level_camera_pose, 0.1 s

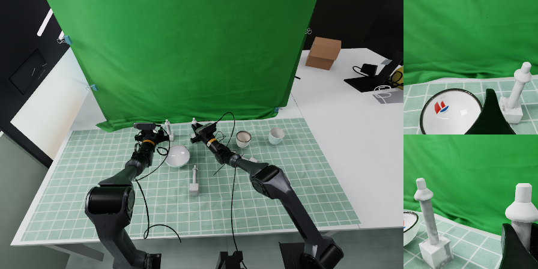R -48 745 668, -59 2 81, 81 5 59, 16. L -227 684 595, 1 35 94, 100 0 -1, 45. Camera 855, -2 77 63, 100 2 0
R488686417441502581581505559016 L443671399501535594600500499045

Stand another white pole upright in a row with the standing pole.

R487685418442487580581500559010
